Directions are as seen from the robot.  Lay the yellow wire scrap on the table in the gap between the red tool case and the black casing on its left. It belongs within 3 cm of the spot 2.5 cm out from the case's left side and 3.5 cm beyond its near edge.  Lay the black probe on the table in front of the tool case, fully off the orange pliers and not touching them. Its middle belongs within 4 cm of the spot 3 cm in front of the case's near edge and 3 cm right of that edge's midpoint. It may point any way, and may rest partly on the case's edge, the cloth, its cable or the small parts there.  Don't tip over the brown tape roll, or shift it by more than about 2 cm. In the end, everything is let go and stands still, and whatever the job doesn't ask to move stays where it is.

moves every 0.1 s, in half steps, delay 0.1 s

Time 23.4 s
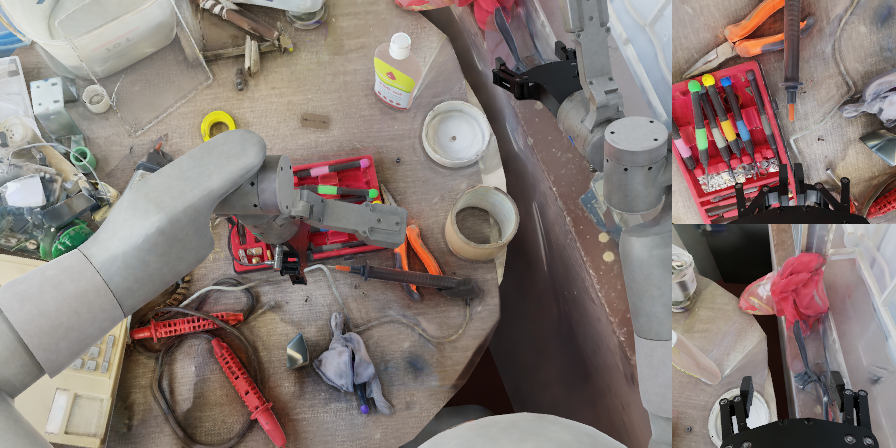C573 R559736376477559577596499529071e595727254 L490760318520598499493500400006e420678268

L529498495
L527500495500504502500
L531498494500506502500e520490520
L525498495e516486518
L516496500502504502500
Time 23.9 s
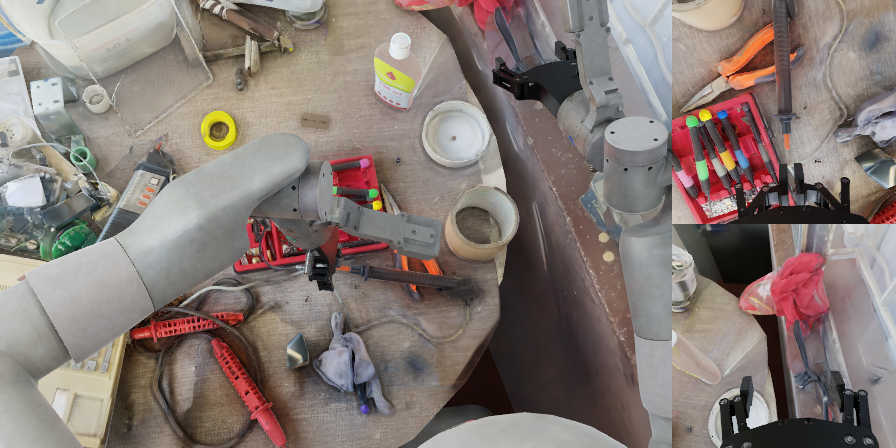C573 R559736376477559577596499529071e595727254 L498760316519598498489500401006e424678272

L514498498
L514498498
L512498497
L512498497500502502500
L514500498e511488511
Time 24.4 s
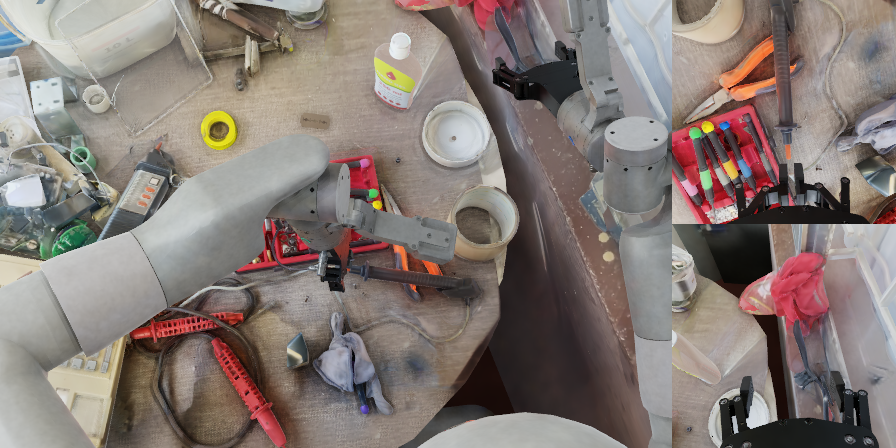C573 R559736376477559577596499529071e595727254 L502760316518598498487500401006e427677275

L508500499
hold
hold
hold
hold
L529508497500500500531
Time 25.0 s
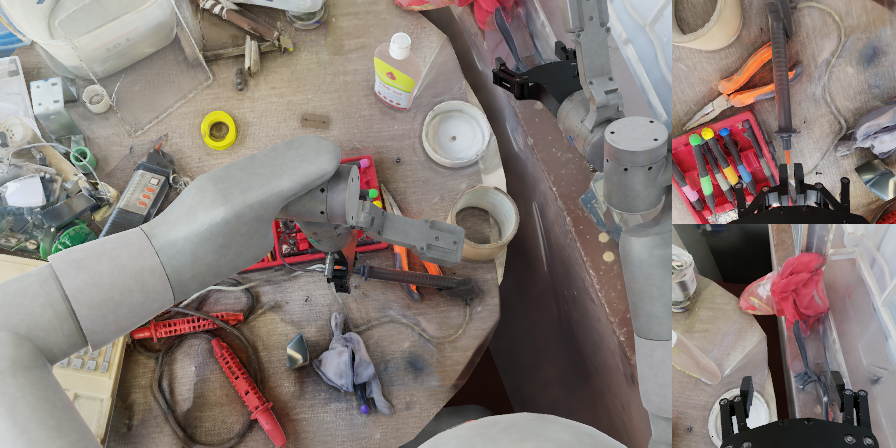C573 R559736376477559577596499529071e595727254 L503760316517599498486500401006e429676276

L557516493500500500532
L564518487498500498521
L549526492498500498506
L537532496
L531530495
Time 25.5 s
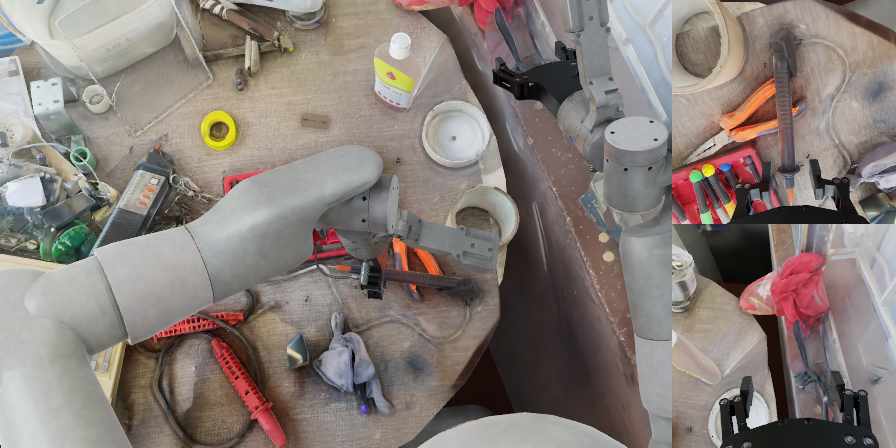C573 R559736376477559577596499529071e595727254 L514765315517598498487500401036e436680279

L525526495
L515516496
L506516497
L502518500
L500518498
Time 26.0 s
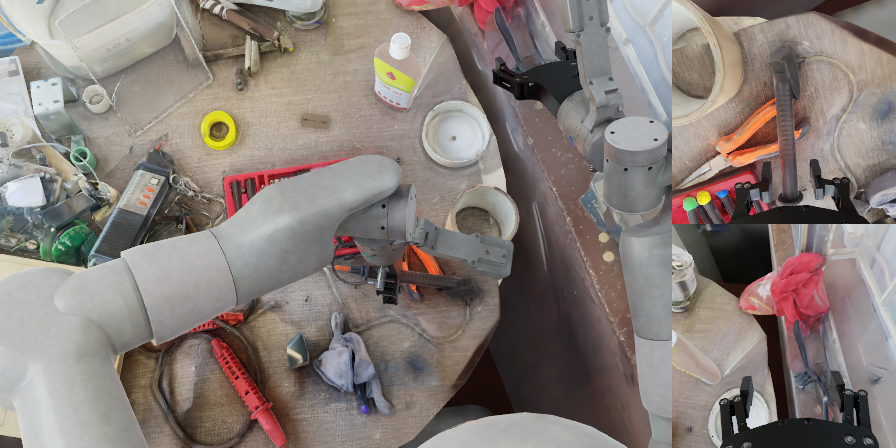C573 R559736376477559577596499529071e595727254 L518770314517598498487500401036e440684280

L500516498
L502514498
L502514498
L502514500
L500510500
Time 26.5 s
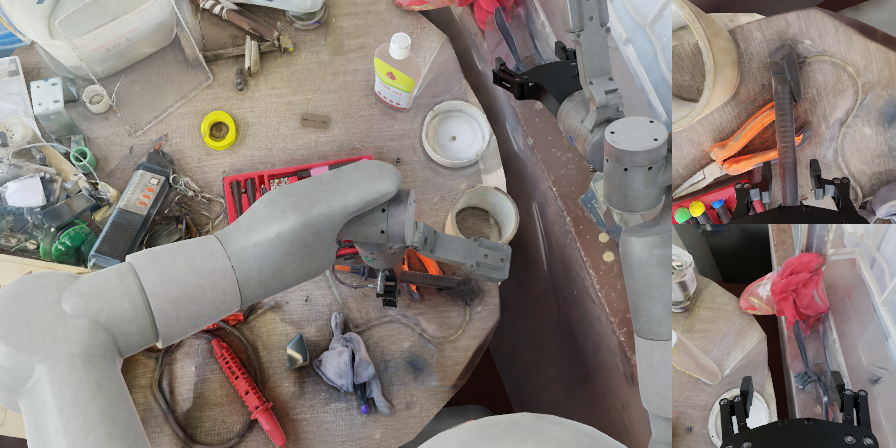C573 R559736376477559577596499529071e595727254 L519773314517598498487500401036e441685280

L500504498
hold
hold
hold
L500502498500498500471
L500502498500498500471
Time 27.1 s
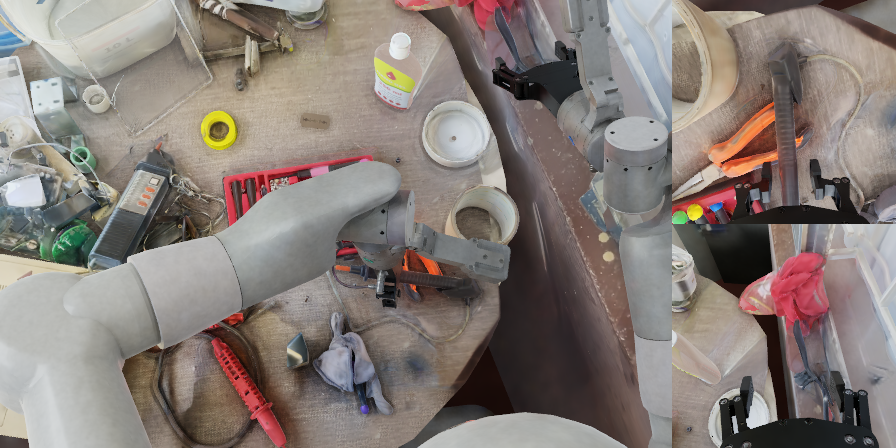C573 R559736376477559577596499529071e595727254 L519774314517598498487500401032e441686280

L502500500500500500481
L502498500500500500492
L500498502500500500492
L500498502500500500492
L484460500502498500490
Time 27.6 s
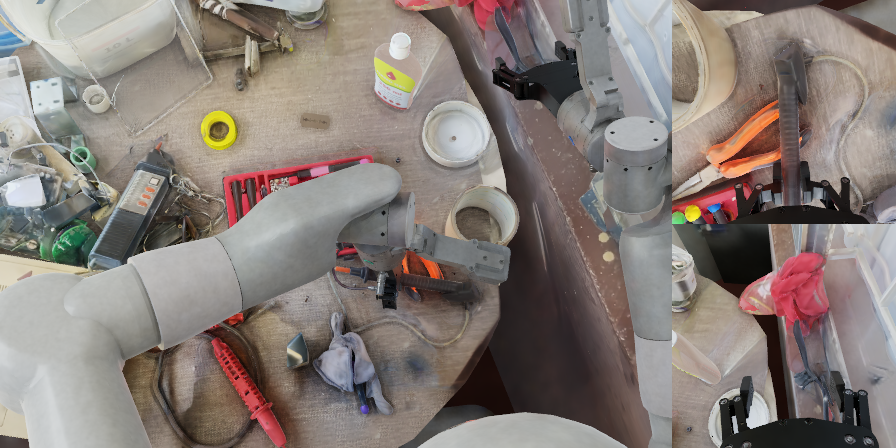C573 R559736376477559577596499529071e595727254 L519774314517598497487500401016e440686279

L468422498502494500490
L449426502500490498490
L439452503500486498490
L436468501500484498490
L435480503500480496490
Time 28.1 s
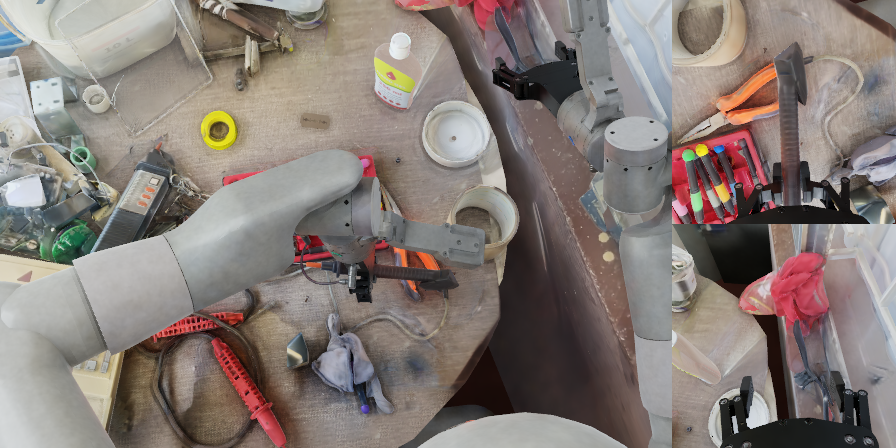C573 R559736376477559577596499529071e595727254 L508761313518598499495500400016e430680276

L429492506500474496490
L437500503500476496490
L452524494500484496490
L459544489498490496490
L467544486498494498490
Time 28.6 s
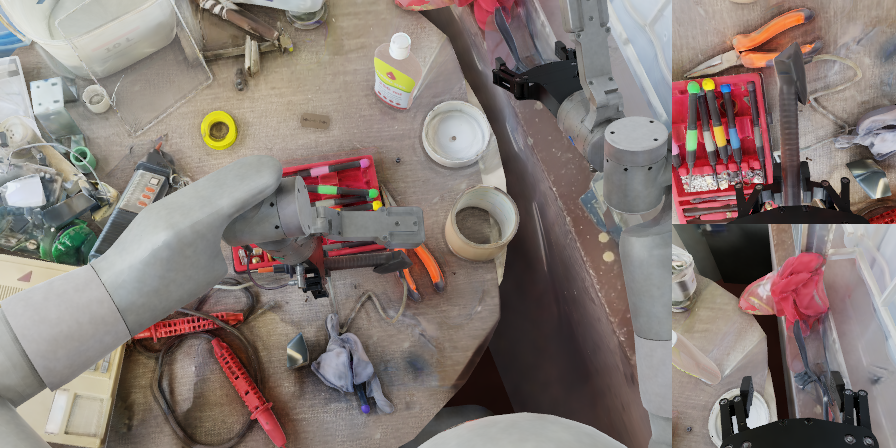C573 R559736376477559577596499529071e595727254 L493762314521598504512501401016e419680266

L481540492
L495538493500502500490
L499536492
L501530492
L501522494
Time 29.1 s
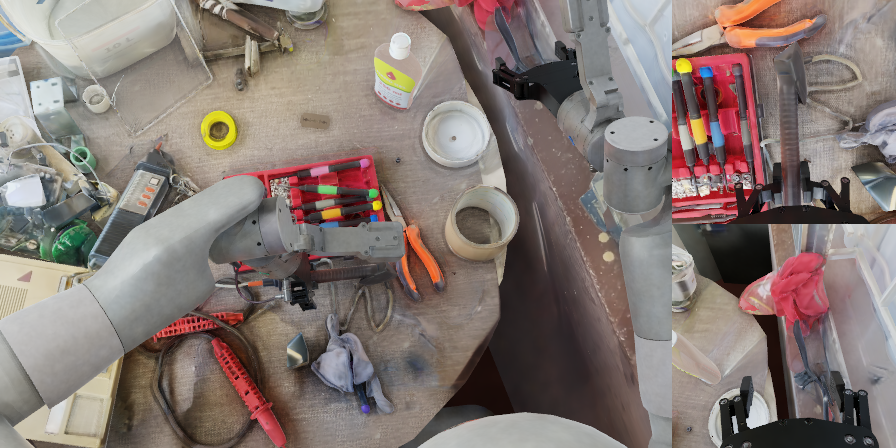C573 R559736376477559577596499529071e595727254 L490771312522597504513501401016e417684262

L500518496
L500516498
L500516498498502500490
L500516498
L498516498
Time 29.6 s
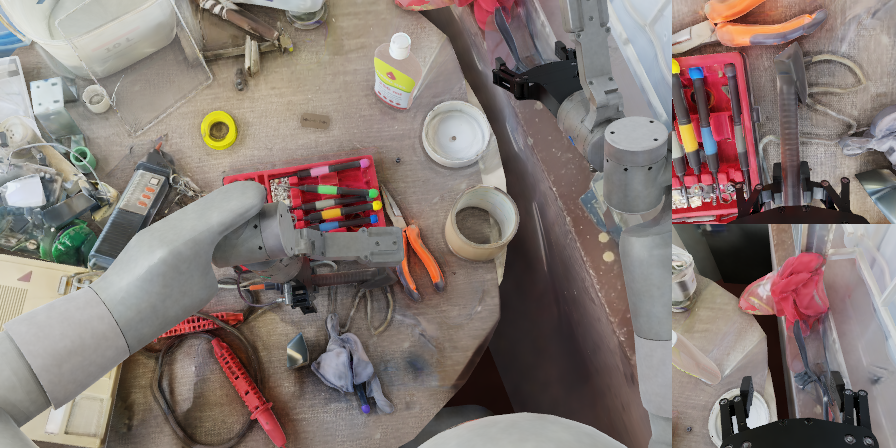C573 R559736376477559577596499529071e595727254 L490775312522597503513500401016e418686262

L498514496
L498510498
L498506498
L498504498
L498504498
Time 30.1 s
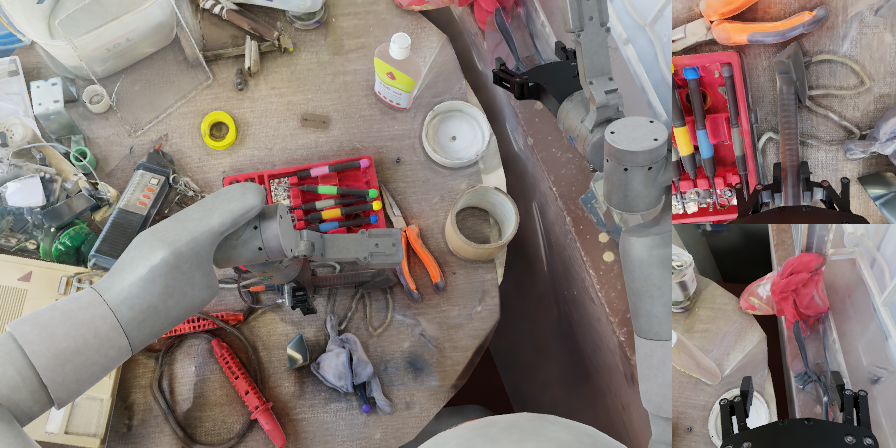C573 R559736376477559577596499529071e595727254 L490777312522597503512500401016e418687262

L498504498
L498504498
L500504498
hold
hold
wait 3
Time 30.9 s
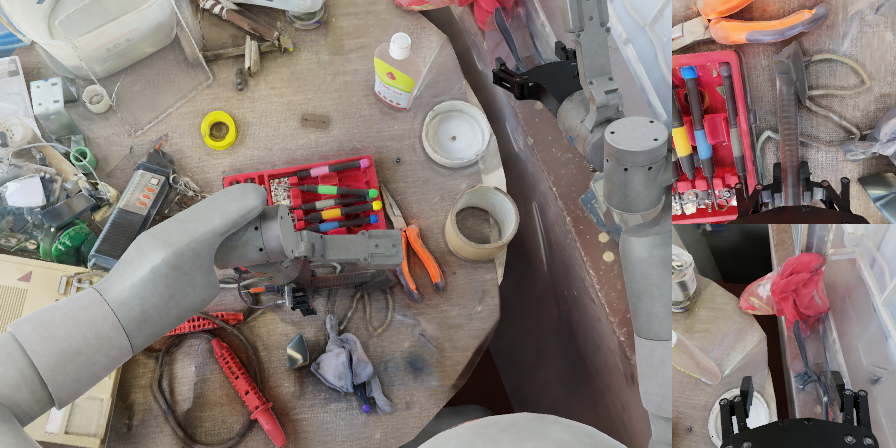C573 R559736376477559577596499529071e595727254 L490777312522597503512500401016e419687262

hold
L496498500
L492496499
L492498499
L496500500
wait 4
L498500500500500500514
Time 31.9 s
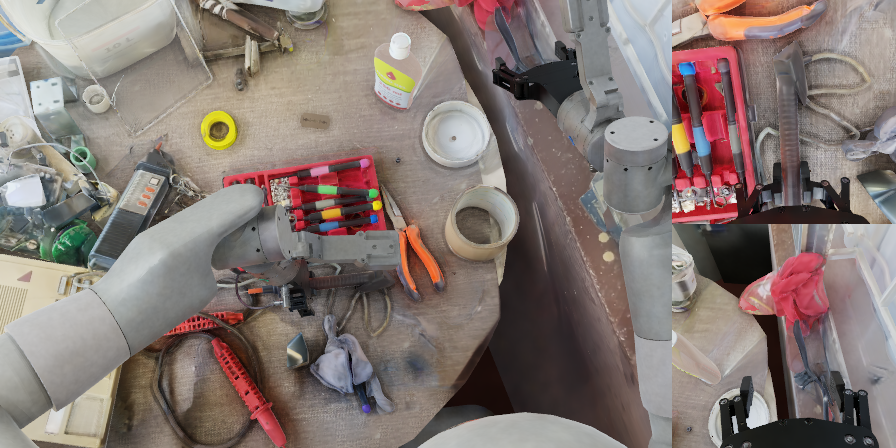C573 R559736376477559577596499529071e595727254 L489777312522597502512500401016e418687262

L498500500500500500509
L500500502500500500506
hold
hold
hold
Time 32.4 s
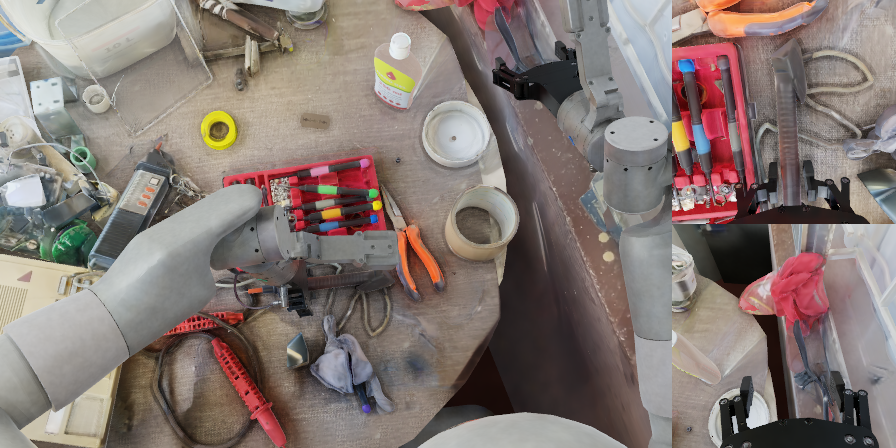C573 R559736376477559577596499529071e595727254 L489777312522598502513500401024e418686262

L500454500500500498500
L496408500
L489384507505500493500
L485386506505500489500
L485434504503498494500
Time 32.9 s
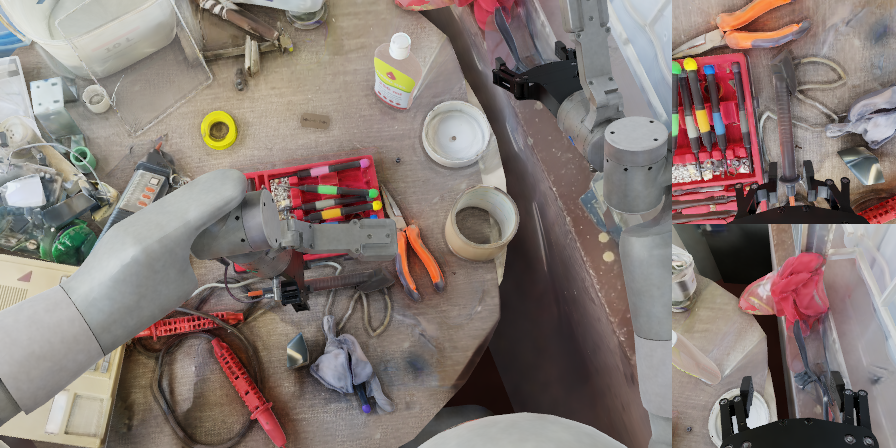C573 R559736376477559577596499529071e595727254 L488760311526597502512499401024e414680260

L495476506
hold
hold
hold
hold
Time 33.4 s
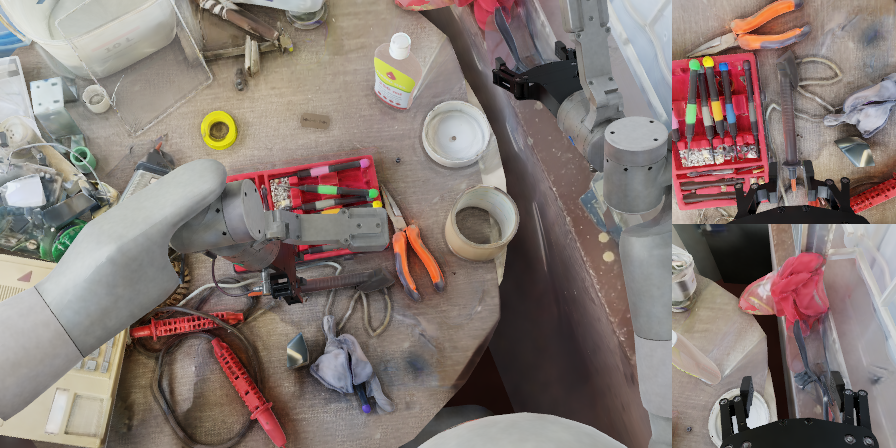C573 R559736376477559577596499529071e595727254 L487755311527596504513500401024e411676258

hold
hold
hold
hold
hold
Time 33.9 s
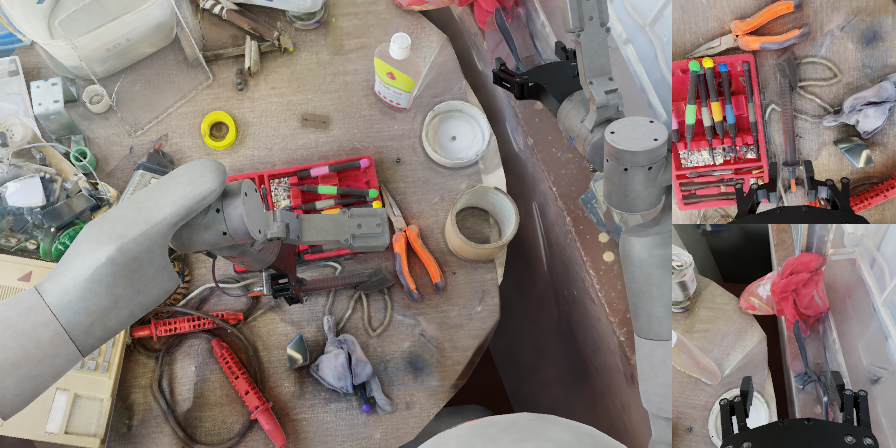C573 R559736376477559577596499529071e595727254 L487755311527596503513500401024e411676258

hold
hold
hold
hold
hold
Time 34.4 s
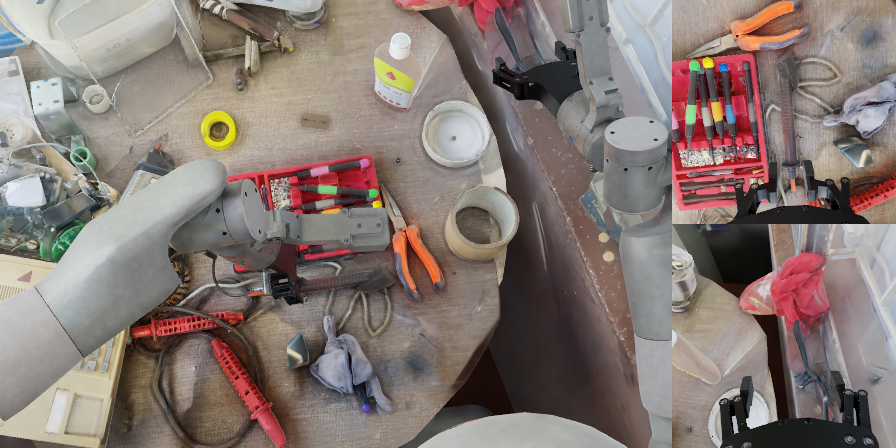C573 R559736376477559577596499529071e595727254 L487755311527596503513500401024e411676258

done
